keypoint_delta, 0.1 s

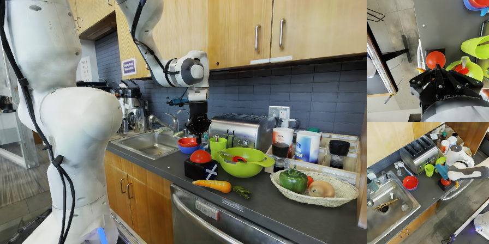R 56 219 707, 0 100 0, 80 0 60, 1. Camera 382, -1 19 98, 100 4 0

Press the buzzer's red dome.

R502500501505500504497500498
